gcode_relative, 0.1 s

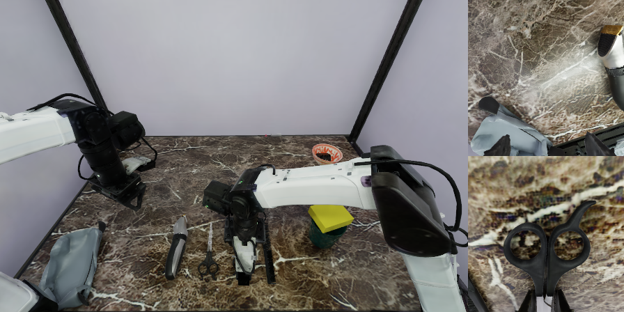R 192 -22 17, 5 0 -100, 5 100 1, 15. L 240 280 151, -1 1 -100, -45 -89 0, 63. Camera -88 1 581, 76 0 -65, 0 -100 -1

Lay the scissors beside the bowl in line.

T1 G91 G1 X0.0 Y0.0 Z0.0 A0.0 B-0.2 C0.0 S0.0
T2 G91 G1 X0.0 Y0.0 Z0.0 A0.0 B0.0 C0.0 S64.4
